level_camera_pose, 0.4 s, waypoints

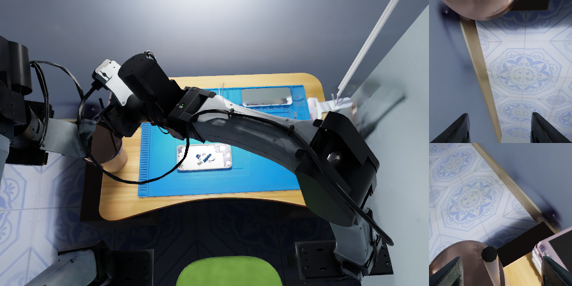R -222 574 305, -83 52 22, 39 25 89, 59. L -322 515 211, -34 92 20, -4 20 -98, 47. Camera 1003, 1 93 38, 100 -1 0
R444643326417552522539525589059 L419629303466592520496520402047

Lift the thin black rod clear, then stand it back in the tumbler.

R461637324420554526544522587081 L419629303466592520496520402048
